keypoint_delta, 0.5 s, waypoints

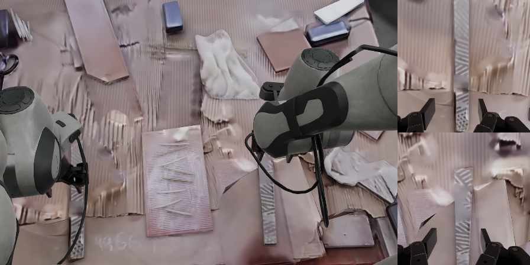R 181 895 597, -8 99 7, 100 9 -2, 65. L -306 893 505, 0 100 9, 99 -1 14, 64. Camera 1018, 0 80 60, 100 0 0

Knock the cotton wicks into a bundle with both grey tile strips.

R499545506504500498495500498 L501546507505501501497501500
